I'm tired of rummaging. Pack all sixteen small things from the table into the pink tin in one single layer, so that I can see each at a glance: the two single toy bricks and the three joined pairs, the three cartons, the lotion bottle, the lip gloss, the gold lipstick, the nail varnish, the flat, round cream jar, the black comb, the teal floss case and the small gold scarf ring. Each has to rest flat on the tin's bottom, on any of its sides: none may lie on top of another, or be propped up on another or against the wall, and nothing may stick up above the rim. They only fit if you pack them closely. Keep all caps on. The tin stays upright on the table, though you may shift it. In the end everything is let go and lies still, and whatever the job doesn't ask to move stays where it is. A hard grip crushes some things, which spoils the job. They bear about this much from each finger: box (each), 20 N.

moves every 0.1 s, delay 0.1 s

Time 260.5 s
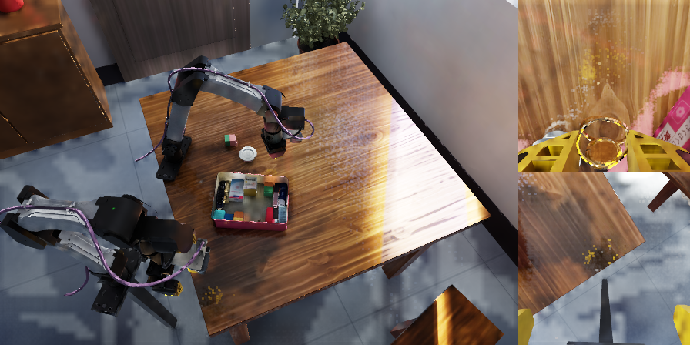C557 R457708319533594494482500402093 L514750437508600502531499405027

L465486471499537506500
L460491461499550506500
L454494456500559506500
L451495456500563507500
L452496457501564506500
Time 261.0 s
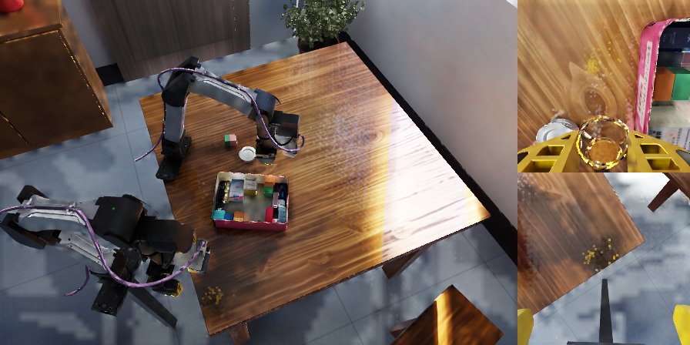C557 R457708319533594494482500402093 L507745425506600500481502402027

L453496459501564506500
L454496461502565506500
L455496463502565506500
L455497464503564506500
L454497465504564506500
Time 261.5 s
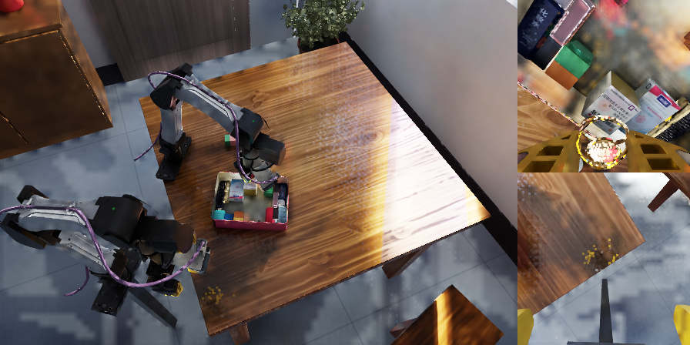C557 R457708319533594494482500402093 L496746405503600500416503446027

L459500470503555504500
L464504475503546503500
L470511487503530504500
L476517493502517504500
L484514499501508503500
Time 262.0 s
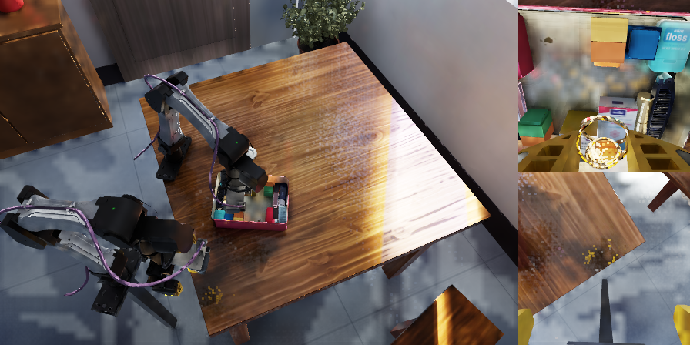C557 R457708319533594494482500402093 L484747391501600501400501503027

L489509501501504502500
L493505502
L492504502
L492504503
L491504503
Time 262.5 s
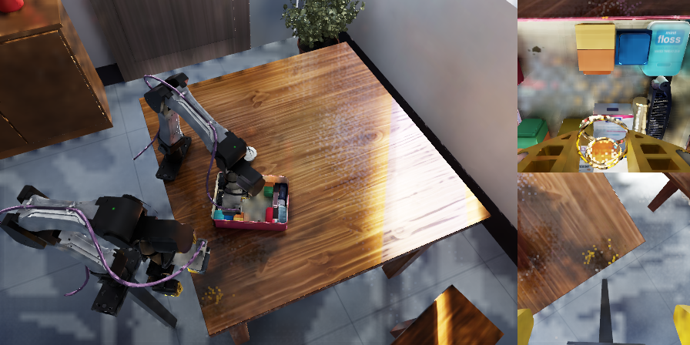C557 R457708319533594494482500402093 L483749391501600502400500507027

L492503503
L495501502
L498499501
L499498501
L499498501
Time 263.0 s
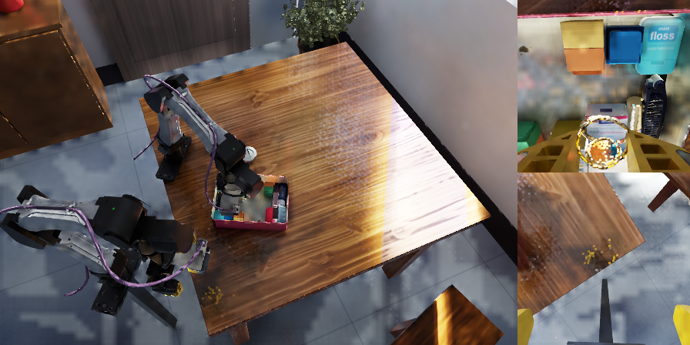C557 R457708319533594494482500402093 L481751391499600503400499508027

L499498501
L499498501
L499498501
L499498501
L499498501
L500498500
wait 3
L502506498497500500500
L503513496494499499500
L503521495493499499500
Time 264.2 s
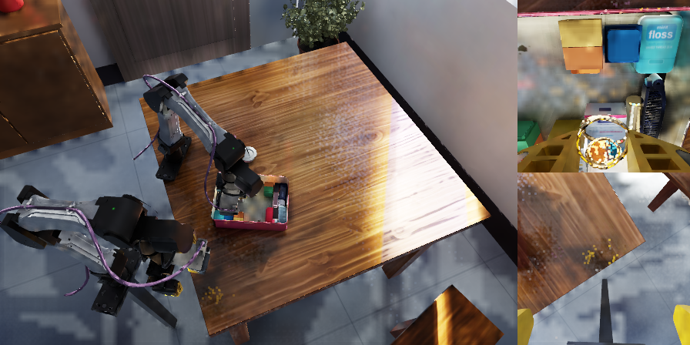C557 R457708319533594494482500402093 L481751392499600503400499508027

L504525492491499499500
L507524490490499498500
L509522490490499498500
L509516490491499498500
L509514490492500498500
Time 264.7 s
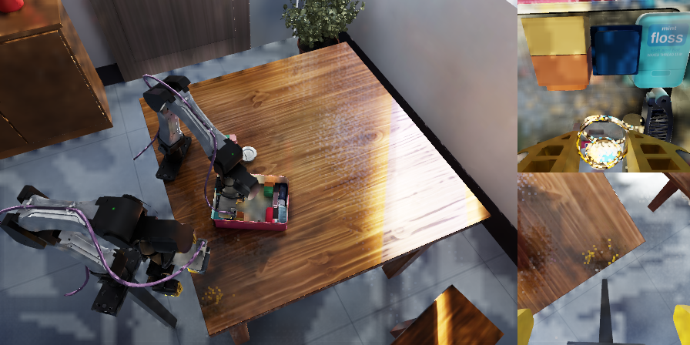C557 R457708319533594494482500402093 L479760392499600499400499509027

L508514492492500499500
L506514493493499500500
L506514495494499501500
L506511494495499501500
L503512496496499501500
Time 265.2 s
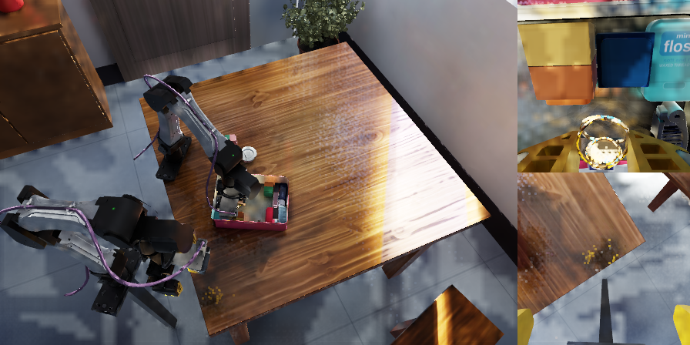C557 R457708319533594494482500402093 L480763391500600494400501509027

L501513498497499502500
L499514500498499503500
L501511499498499503500
L502509498498499502500
L502509497498499502500
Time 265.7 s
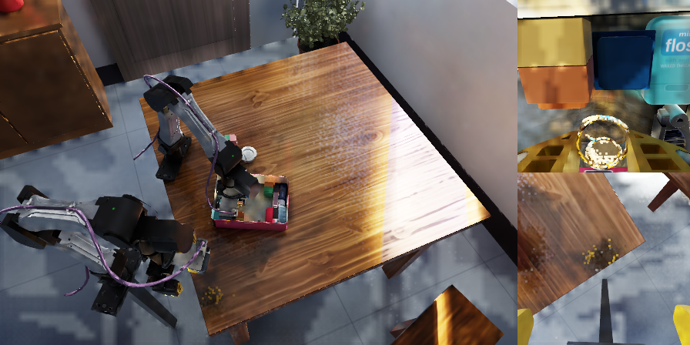C557 R457708319533594494482500402093 L480765392500600493400500509027

L502509497498499502500
L502508497498499502500
L502508498498499502500
L501508498
L500507499
L500504499
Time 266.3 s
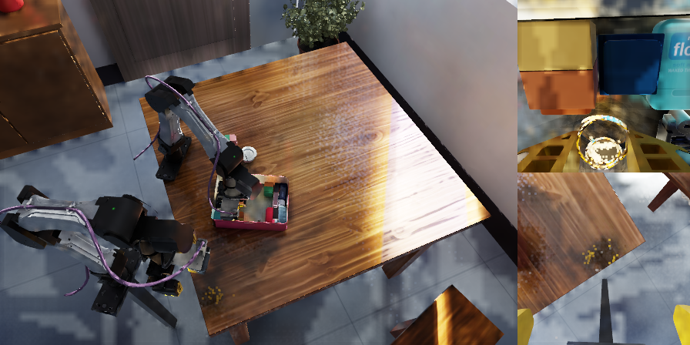C557 R457708319533594494482500402093 L480766391499600491400500508027

hold
hold
hold
L500500501501500500513
L500500501501500500513
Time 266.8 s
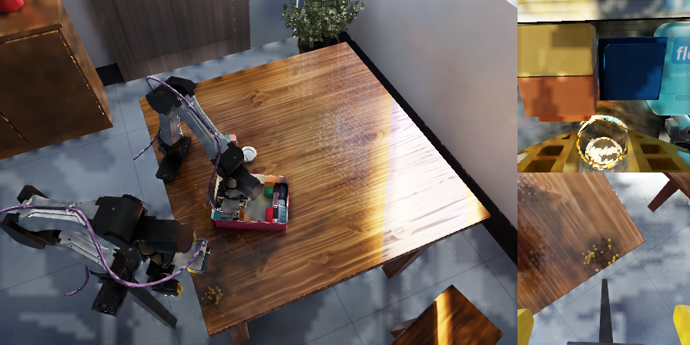C557 R457708319533594494482500402093 L480767391498600491400499508029

L500500501500500500509
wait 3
L497493503501500502500
L494485505502500503500
L492467506503500504500
L491449507504500504500
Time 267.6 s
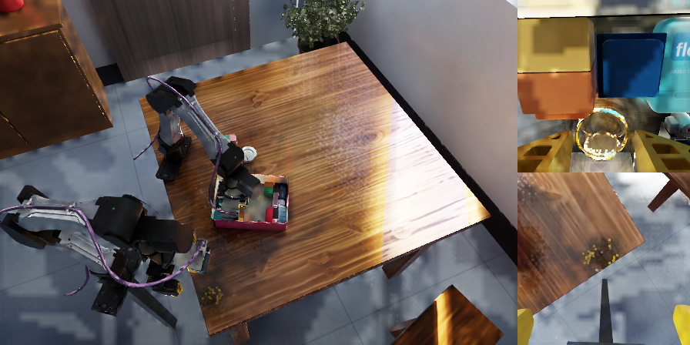C557 R457708319533594494482500402093 L479767392497600492400497508039

L496435506502498501500
L497429508500496499500
L497447525500483498500
L499466542501471498500
L495483563502456500512
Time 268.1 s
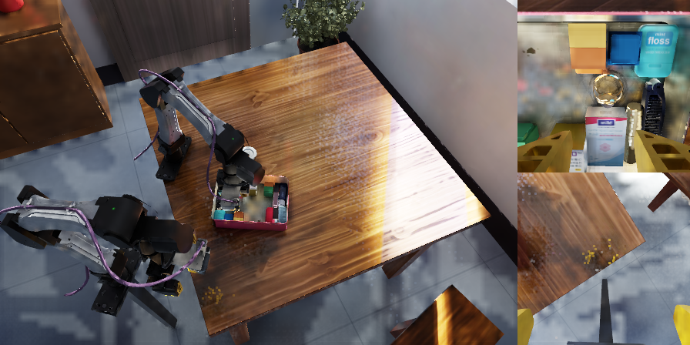C557 R457708319533594494482500402093 L482749394500599490400500501039

L492493576503446502512
L488496582503441502507
L488494581504439501500
L486494579504438501500
L484495578504438502500
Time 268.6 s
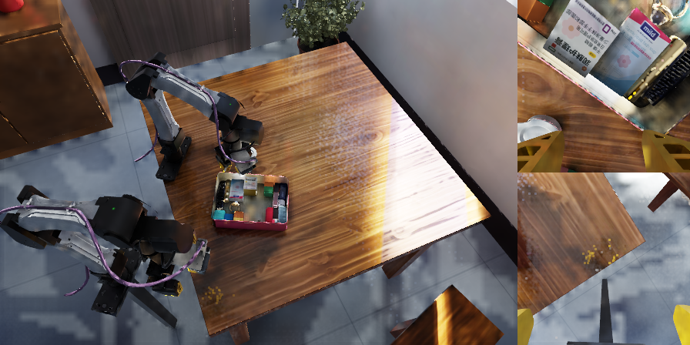C557 R457708319533594494482500402093 L481747423504599491422497438051

L482497578504438502500
L480497578504439502500
L483500568504448501500
L486503559503456500500
L488511539503473501500
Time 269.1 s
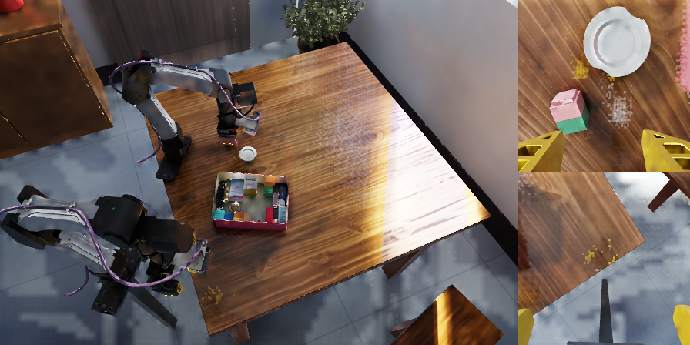C557 R457708319533594494482500402093 L476748454507600496488496401051

L491517527503484501500
L497514515503493501500
L501507510504496500500
L504500508504498498500
L503498506504499498500
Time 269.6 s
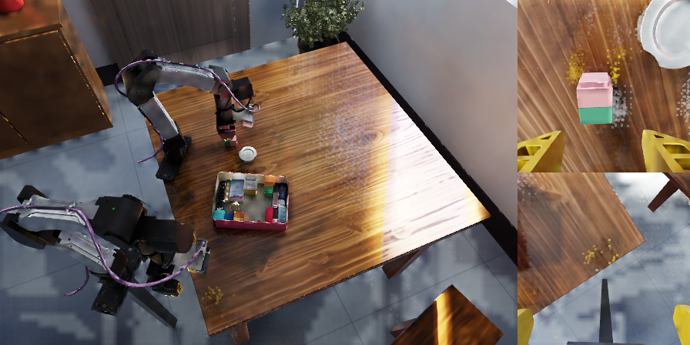C557 R457708319533594494482500402093 L472753461505600495506495400051

L502498506504499499500
L501498506504498499500
L500498505504498499500
L500498504503499500500
L500498502
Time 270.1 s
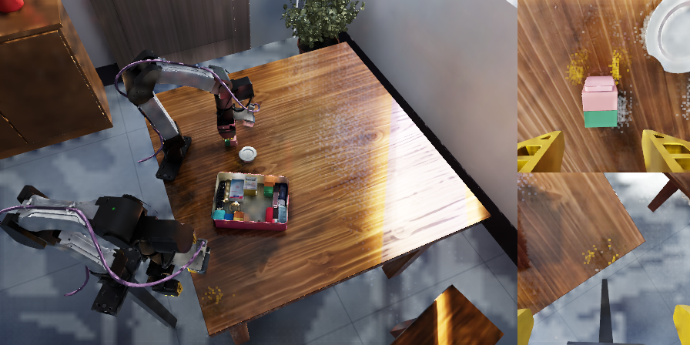C557 R457708319533594494482500402093 L472753462505600498506497400051

L500498501
L501498500
L501498500
L501498499
L501498499
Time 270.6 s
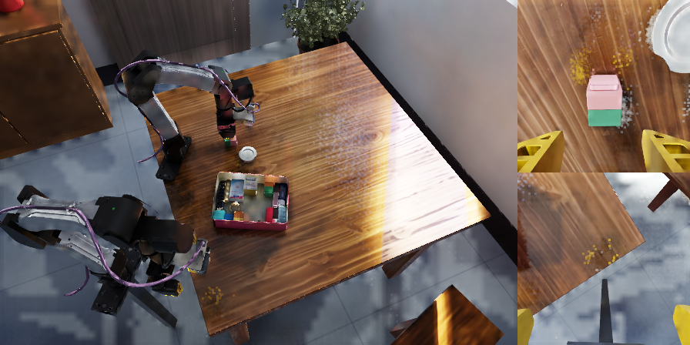C557 R457708319533594494482500402093 L472753463505600499507499400051

hold
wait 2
L504504501500500498500
L507509501500500497500
L506516501500501497500
L505521499
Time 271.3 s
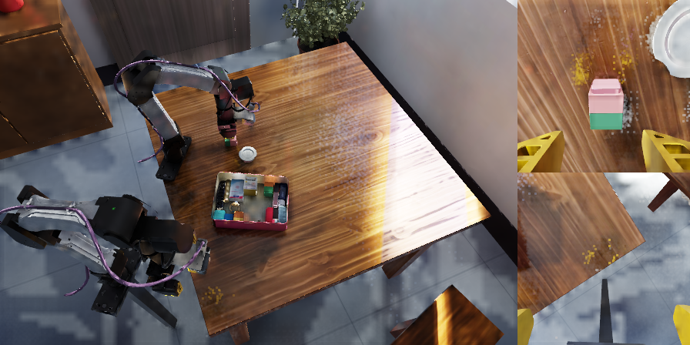C557 R457708319533594494482500402093 L473754463507600500507500400051

L503522499
L504520499
L503517499499501500500
L501515498
L498515497498501502500
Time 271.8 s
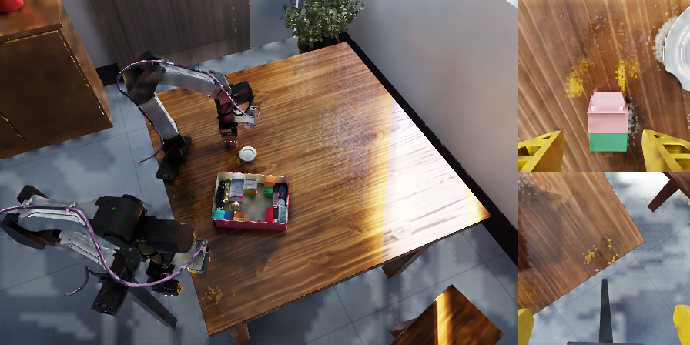C557 R457708319533594494482500402093 L474759464509600501507500400051

L495515496498501504500
L494515495497501505500
L494513495498501504500
L495511496498501503500
L496509496498501503500
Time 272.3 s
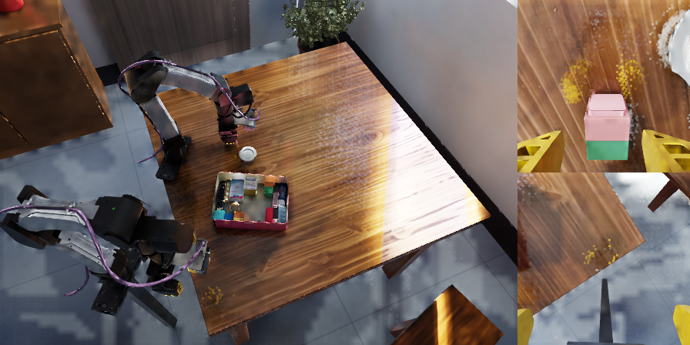C557 R457708319533594494482500402093 L473761463508600501507500400051

L497508496498501503500
L498507496498501503500
L497507497498501503500
L498506497
L498504498
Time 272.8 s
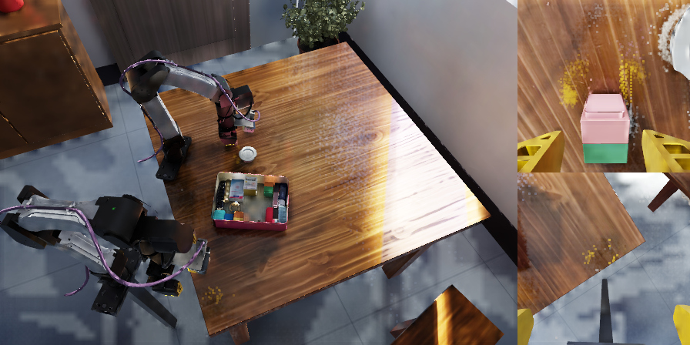C557 R457708319533594494482500402093 L473763463506600500507499400051

L499503498
hold
hold
hold
hold
L500500500500500500475
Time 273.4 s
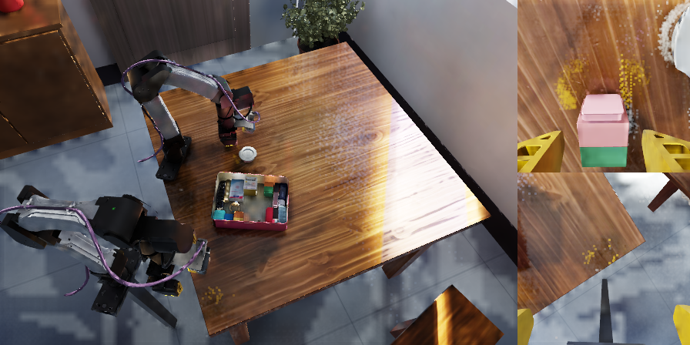C557 R457708319533594494482500402093 L472764463505600499507499400051

L500500500500500500475
L500500500500500500486
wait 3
L495491498499500502506
L490482496498500504500
L489460495498501504500
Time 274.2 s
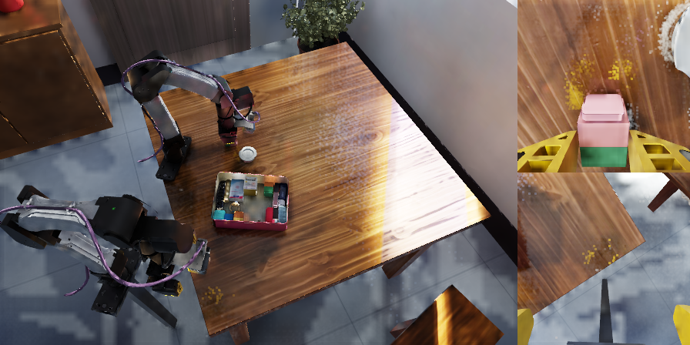C557 R457708319533594494482500402093 L472764463505600499507499400030

L488438493498501505500
L499432482500510501500
L504439469500519501500
L505463445500533503500
L509478433501542504500
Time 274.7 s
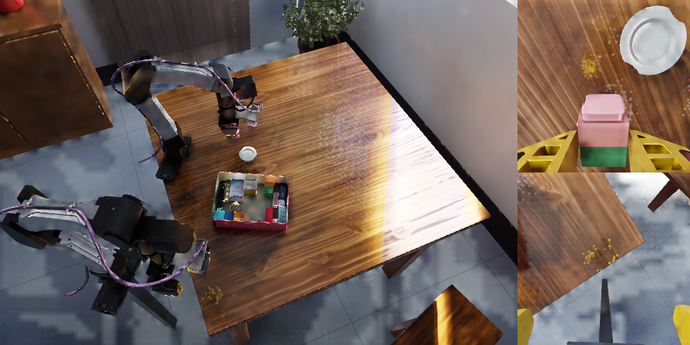C557 R457708319533594494482500402093 L477746456507600499493500400030

L511487426502548504500
L514490426502549505500
L516490428503549504500
L517490428503550503500
L517489429504551503500
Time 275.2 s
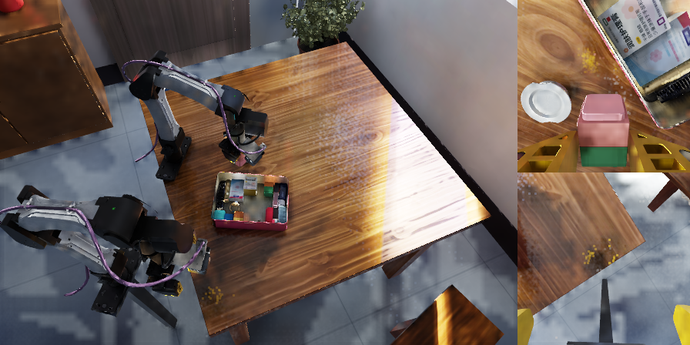C557 R457708319533594494482500402093 L484743423502600497433499426030

L516489430504551503500
L516490432505552503500
L515490434506552503500
L513494447506544502500
L511498458505536501500
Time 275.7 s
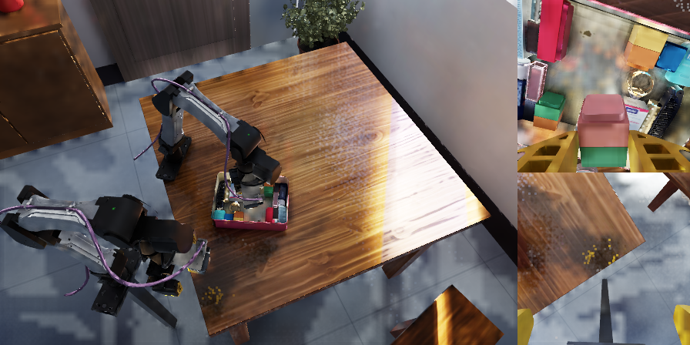C557 R457708319533594494482500402093 L493742389500600498402500482030

L505507479505522501500
L503512489504513502500
L501509499504506502500
L503503501503503500500
L504497502
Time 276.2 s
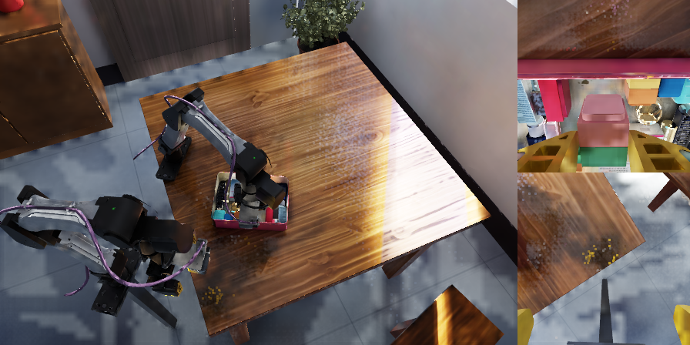C557 R457708319533594494482500402093 L495747379498600501400498506030

L504495502
L503495501
L503495501
L503495501
L502496501
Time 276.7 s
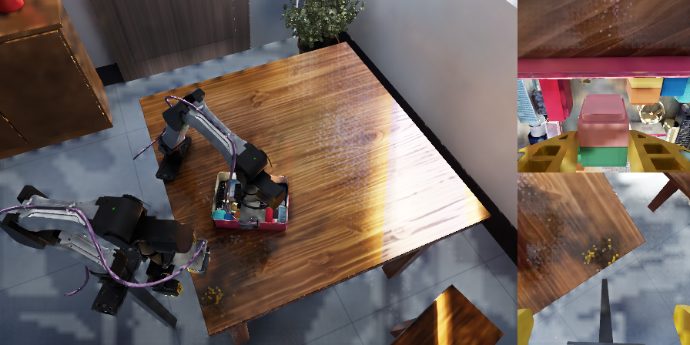C557 R457708319533594494482500402093 L496746379499600501400499507030

L500498501
L498500502
L498501503
L497501503
L497501502
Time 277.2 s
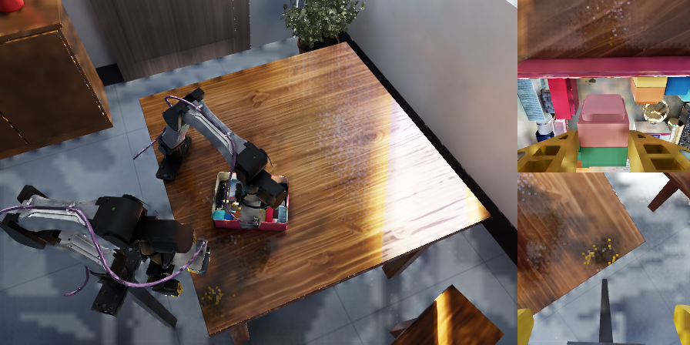C557 R457708319533594494482500402093 L497745379500600501400500508030

L498501502
hold
hold
hold
hold
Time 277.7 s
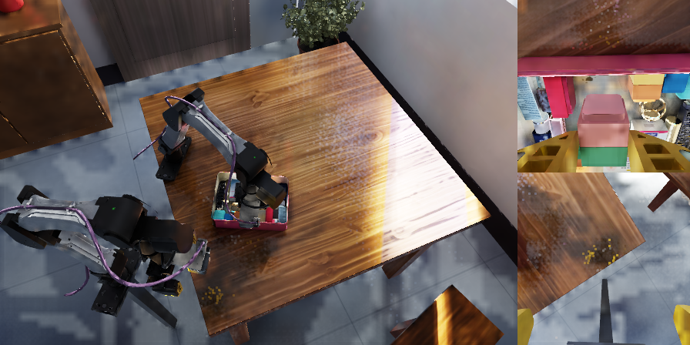C557 R457708319533594494482500402093 L496746379499600502400499508030

hold
L501502502
L502503504
L503515502498500500500
L503526499495501500500
L503525498495500500500
L508523493492500498500
L511520487489499496500
L509517488489500497500
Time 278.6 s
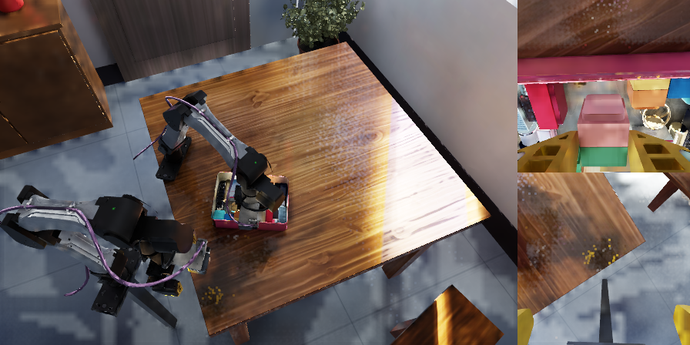C557 R457708319533594494482500402093 L495752380498600503400498509030

L507517489490500498500
L507514489490500498500
L506515490490499499500
L504515492491499500500
L505513492491499500500
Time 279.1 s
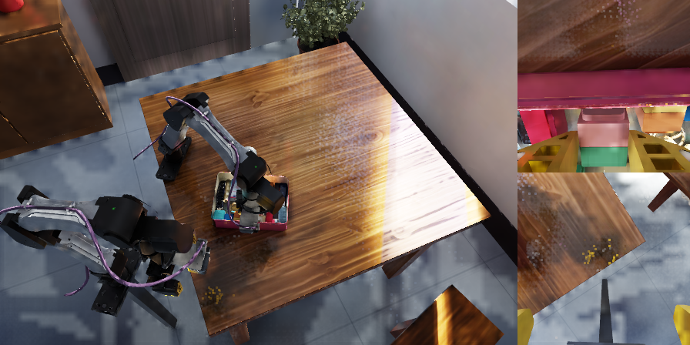C557 R457708319533594494482500402093 L496758379499600498400499509030

L503512494493500500500
L501512496494500501500
L499513498495500501500
L499511498495499501500
L501509497495499501500
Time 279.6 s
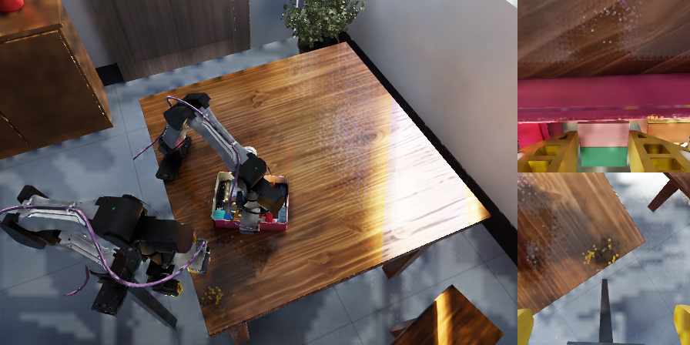C557 R457708319533594494482500402093 L496761379499600496400499509031

L503506496495499501500
L503505495495499500500
L503504495495499500500
L503503495494499500500
L502503496495499500500
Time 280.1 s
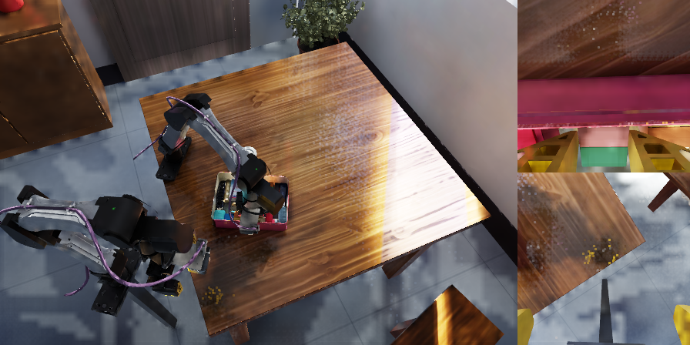C557 R457708319533594494482500402093 L496762379498600495400498509031

L501502497497500500500
L501500497
L500499498
hold
hold
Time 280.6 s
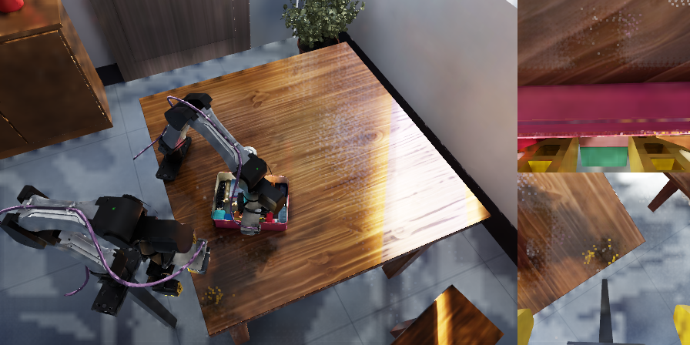C557 R457708319533594494482500402093 L496763378498600492400499508031

hold
hold
L499499500500500500514
L499499500500500500508
hold
hold
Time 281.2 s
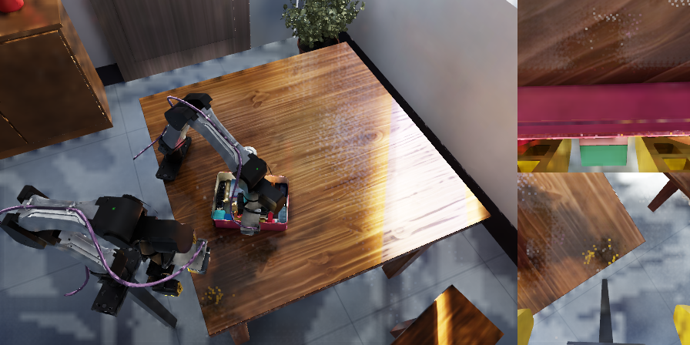C557 R457708319533594494482500402093 L496763378498600492400498508040

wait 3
L497491503501500501500
L494483505502500503500
L493462506503500503500
L493441506502500503500
L498440513500497499500
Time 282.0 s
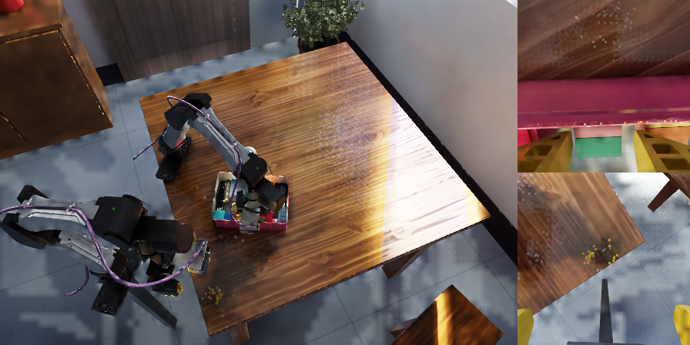C557 R457708319533594494482500402093 L495760379495600494400496508039

L499449524499494497500
L496468551500489498540
L495484571502484499540
L491494586503481502530
L493494585502481500509
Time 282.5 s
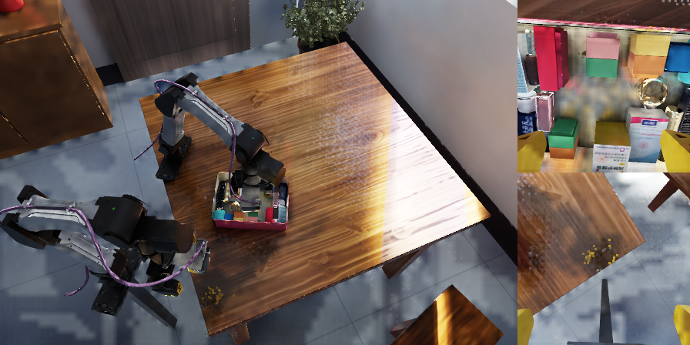C557 R457708319533594494482500402093 L495747394499600491400498496079

L494493582502482499505
L493493581502483498500
L495494579502484498500
L495495578502485498500
L498504566503489497500
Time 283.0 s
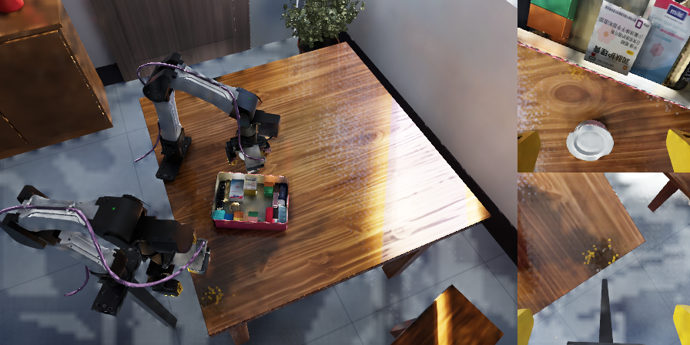C557 R457708319533594494482500402093 L492746428499600492406497467086

L499512553503493496500
L499519534503498498500
L500520522502501498500
L503512513502502498500
L504507509502502498500
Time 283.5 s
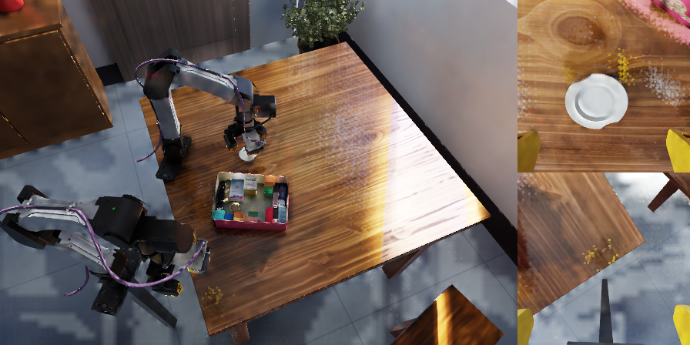C557 R457708319533594494482500402093 L489752444500600492409496458086

L505502506502501498500
L503502506
L502502505
L501502505
L501501505
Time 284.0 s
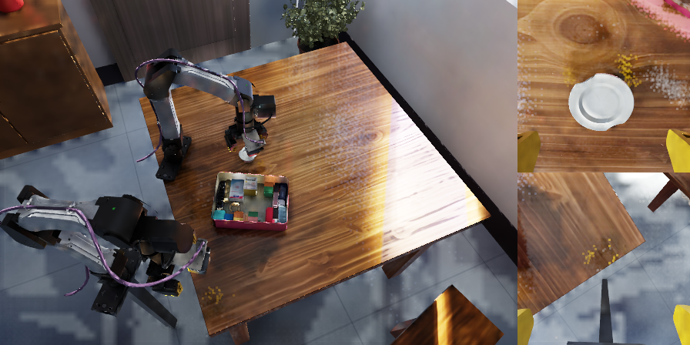C557 R457708319533594494482500402093 L490753445501600492409498459086

L500501504
L500501503
L500501502
hold
hold
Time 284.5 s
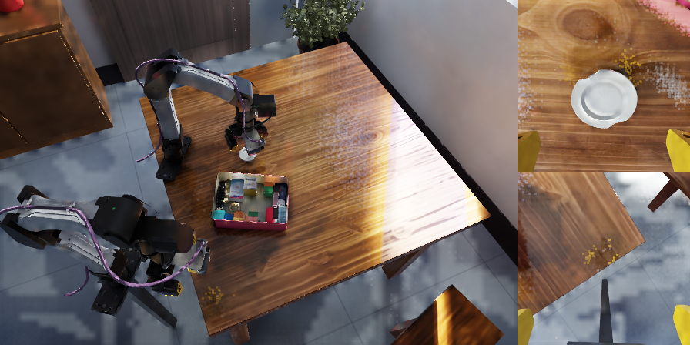C557 R457708319533594494482500402093 L490753446502600494409499459086

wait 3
L502503500
L504507500500500498500
L506516500
L505521500500500497500
L505519500
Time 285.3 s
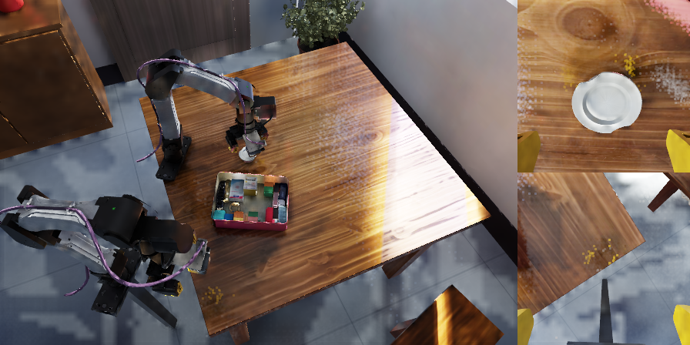C557 R457708319533594494482500402093 L491756446502600494409499459086

L505516500
L506513500
L503513500
L502512500
L502510500
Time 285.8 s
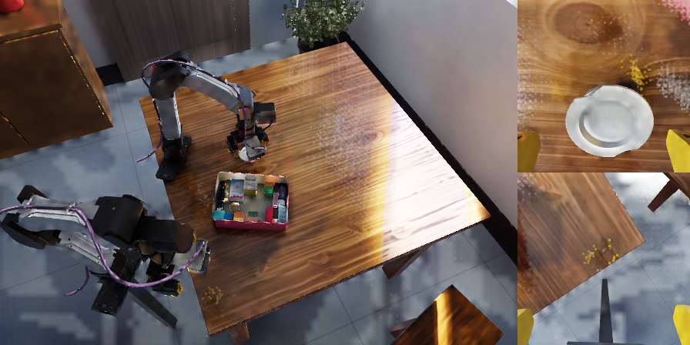C557 R457708319533594494482500402093 L491762446503600494409500459086

L500509500500500500500
L497509499
L495508499500500502500
L496506499
L498503500
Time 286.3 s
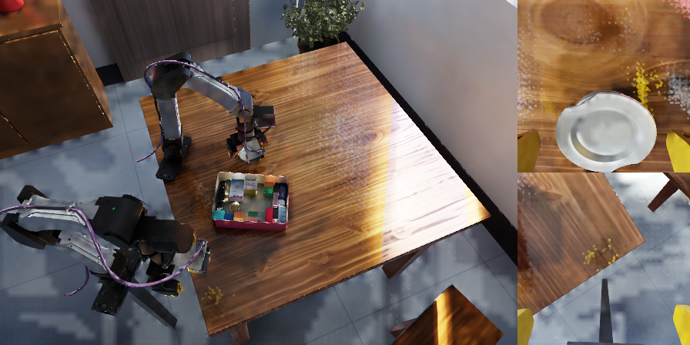C557 R457708319533594494482500402093 L490765446502600494409499459086

hold
hold
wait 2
L499501499500500500472
L500501499500500500472
L500500500500500500484
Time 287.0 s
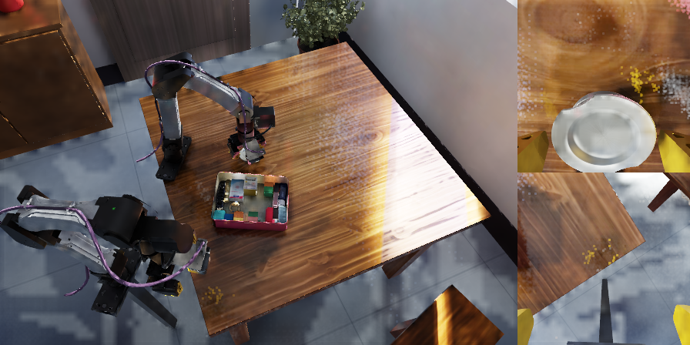C557 R457708319533594494482500402093 L490766446501600494409499459069

L500500500500500500494
L500500500500500500494
L500500500500500500494
L495491499500500502504
L491482499500500504500
L488460498500500505500
L487438498499501506500
L497432487500504501500
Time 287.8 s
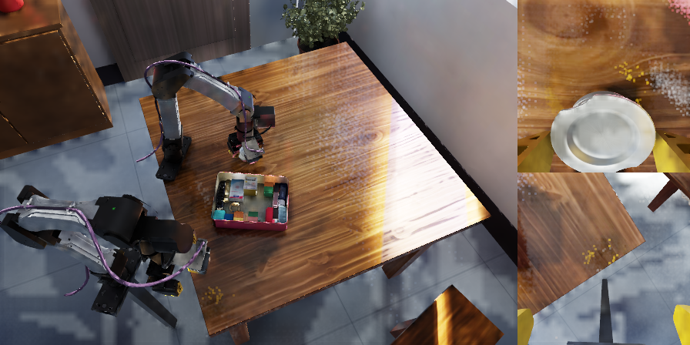C557 R457708319533594494482500402093 L489763446498600494409496459065

L500439476501507500500
L498461453502514502500
L499475435503518504500
L501482426504520504500
L503487425505519504500
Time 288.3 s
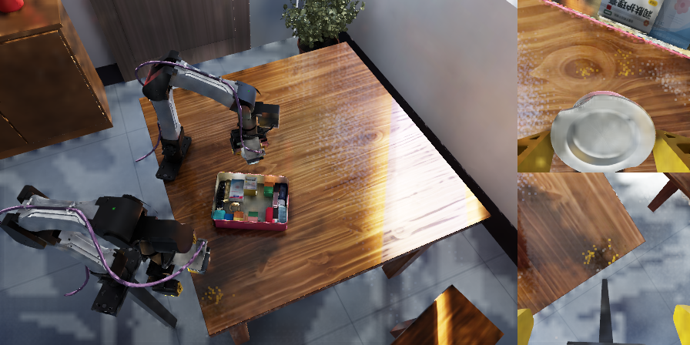C557 R457708319533594494482500402093 L493746430502600496403501477065

L503488427506518504500
L504488429506517503500
L504491442504513502500
L503496455503509501500
L498505474503503502500
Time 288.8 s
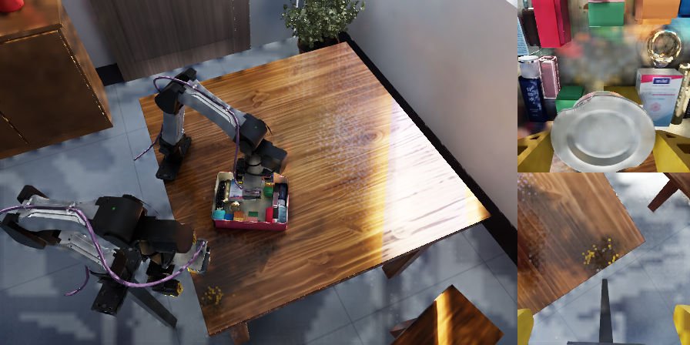C557 R457708319533594494482500402093 L498745398501600499400501508065

L498511484503499502500
L497508492502498502500
L499502494
L500498495
L500497495
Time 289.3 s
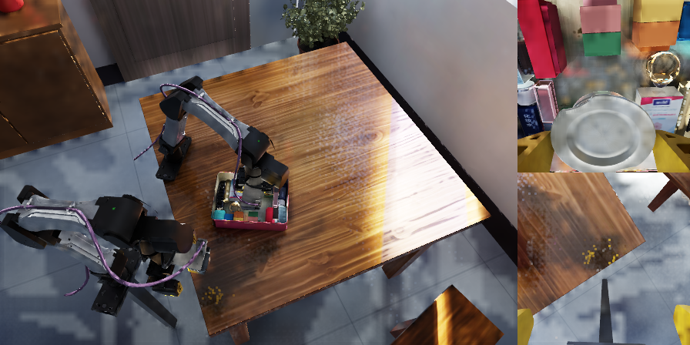C557 R457708319533594494482500402093 L497748394498600502401498510065

L500497495
L500497495
L501497496
L501497497
L502497498
L501498499
